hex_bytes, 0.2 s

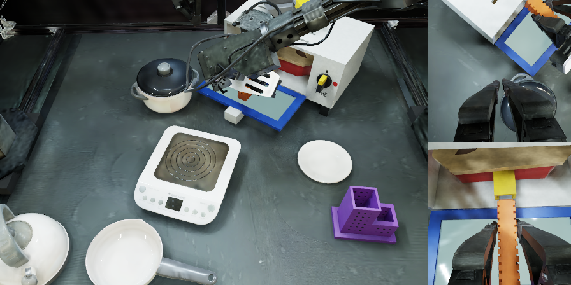R 79 508 584, 43 66 62, 82 2 -58, 21. L -46 408 657, 34 94 4, 14 -1 -99, 1. Camera 559, -2 77 63, 100 2 0

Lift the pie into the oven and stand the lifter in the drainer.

8078067F9800800800FFF800800800800800800F88
